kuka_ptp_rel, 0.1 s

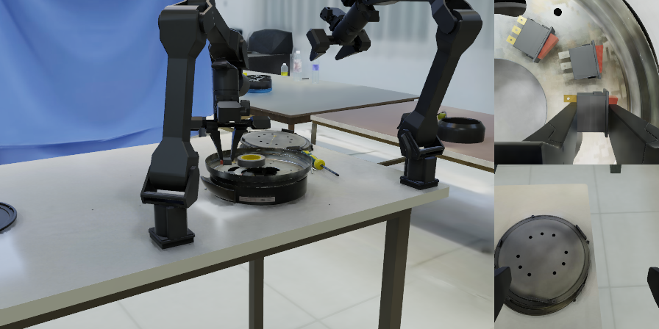R joints 1 71 73 -44 -1 1, 354 -301 273, 74 3 -67, 2 -100 -2, 86. L joints -46 105 78 -78 5 157, 179 102 83, -24 12 -96, 38 92 2, 15. Camera -805 625 385, 83 -48 -28, -50 -86 0

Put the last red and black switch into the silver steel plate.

L: PTP_REL {A1 0.07, A2 0.34, A3 0.32, A4 -0.27, A5 -0.09, A6 0.01}
L: GRIP(7.9)
